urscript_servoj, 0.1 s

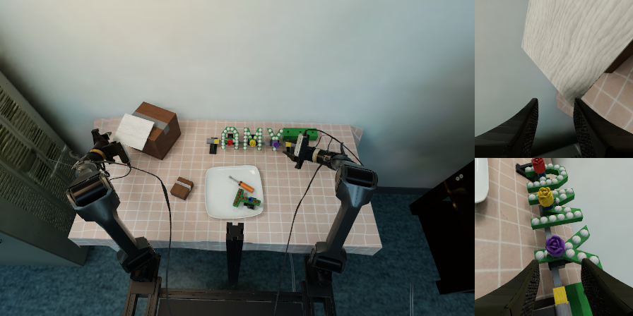R joints -14 118 -63 -87 -57 -5, 459 -220 107, 57 72 -40, 71 -18 68, 42. L joints 39 105 -58 72 -35 24, 442 495 161, 90 5 -42, -40 -21 -89, 35. Camera -190 -1 1019, 54 -1 -84, 1 -100 2
servoj([-0.2378, 2.0657, -1.1037, -1.5108, -0.9885, -0.0939]) # right
rq_move(146) # right
servoj([0.6788, 1.8256, -1.0093, 1.2521, -0.6051, 0.4223]) # left
rq_move(165) # left

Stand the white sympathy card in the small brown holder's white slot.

servoj([0.7587, 1.7400, -0.9091, 1.4625, -0.9209, 0.5991]) # left
rq_move(162) # left
